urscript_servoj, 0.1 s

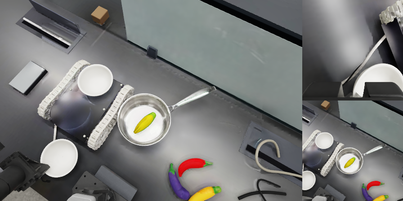R joints 114 92 42 -37 29 42, -36 216 36, 42 24 -88, 88 -36 32, 5. Camera 162 -48 668, 28 16 -95, 54 -84 2
servoj([1.9930, 1.6107, 0.7295, -0.6410, 0.5046, 0.7341])
rq_move(237)

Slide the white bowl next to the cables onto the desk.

servoj([1.9937, 1.6107, 0.7295, -0.6408, 0.5065, 0.7341])
rq_move(131)
